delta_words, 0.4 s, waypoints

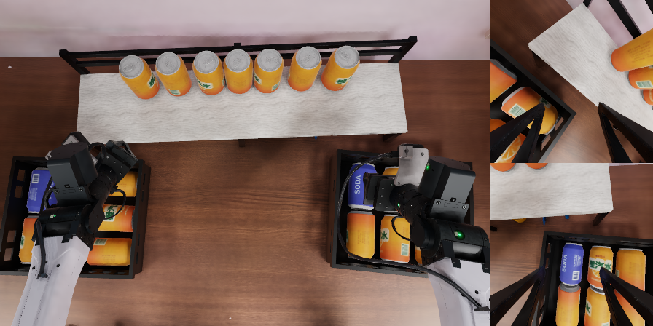R 291 686 99, -2 86 50, 100 4 -2, 78. L -305 702 153, -9 78 62, 71 -39 59, 75. Camera 849, -1 98 19, 100 1 0

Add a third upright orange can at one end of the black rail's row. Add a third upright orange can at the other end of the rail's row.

R right 43 up 6 near 66 tipnear 14 cw 3 tipright 1 open 1 L left 21 up 16 near 58 tipnear 14 ccw 21 tipright 10 close 1
